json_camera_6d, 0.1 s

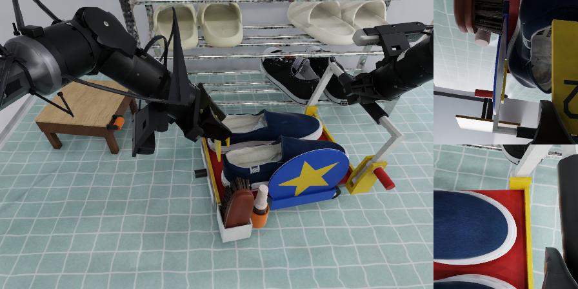R 284 -95 548, -10 16 98, 98 -15 13, 25. L 4 -33 463, 71 41 57, -19 -67 72, 39. Camera 538, -1 -69 -72
{"right": {"position": [0.284, -0.095, 0.548], "rotation": [-0.172, -0.974, 0.145, 0.980, -0.154, 0.128], "gripper": 0.025}, "left": {"position": [0.004, -0.033, 0.463], "rotation": [-0.677, 0.620, 0.396, -0.194, -0.670, 0.716], "gripper": 0.039}}

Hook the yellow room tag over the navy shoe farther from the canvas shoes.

{"right": {"position": [0.286, -0.095, 0.549], "rotation": [-0.172, -0.974, 0.147, 0.980, -0.155, 0.124], "gripper": 0.026}, "left": {"position": [0.009, -0.031, 0.467], "rotation": [-0.673, 0.617, 0.407, -0.191, -0.677, 0.711], "gripper": 0.000}}
